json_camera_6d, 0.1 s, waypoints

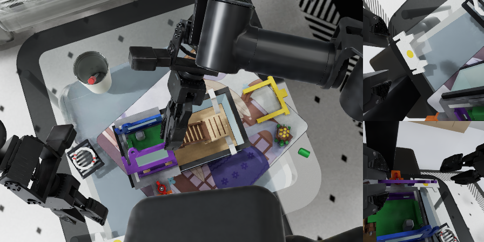R -28 44 967, -28 83 49, -25 -56 79, 6. L -204 220 1006, 35 58 74, 92 -6 -39, 38. Camera 1174, 0 -21 -98
{"right": {"position": [-0.028, 0.044, 0.967], "rotation": [-0.928, -0.098, -0.360, -0.249, -0.555, 0.794], "gripper": 0.006}, "left": {"position": [-0.204, 0.220, 1.006], "rotation": [0.186, -0.811, 0.554, 0.919, -0.055, -0.390], "gripper": 0.038}}

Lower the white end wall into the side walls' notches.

{"right": {"position": [-0.026, 0.042, 0.968], "rotation": [-0.929, -0.103, -0.356, -0.243, -0.555, 0.795], "gripper": 0.000}, "left": {"position": [-0.209, 0.239, 1.045], "rotation": [-0.010, -0.773, 0.634, 0.966, -0.171, -0.194], "gripper": 0.039}}
